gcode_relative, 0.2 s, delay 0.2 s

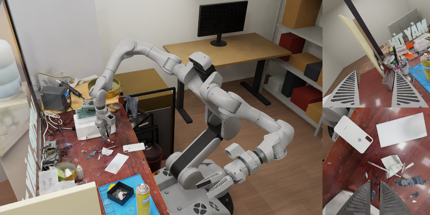R 467 -322 72, -5 -1 -100, 93 36 -5, 21. L 400 555 410, 95 -11 -29, -25 -82 -52, 99. Base. Camera 913 1074 1275, -43 -70 -56, -85 53 0

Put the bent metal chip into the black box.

T1 G91 G1 X-11.9 Y-1.7 Z-2.9 A0.5 B-0.9 C2.8 S22.1
T2 G91 G1 X0.0 Y0.0 Z0.0 A0.0 B0.0 C0.0 S100.4
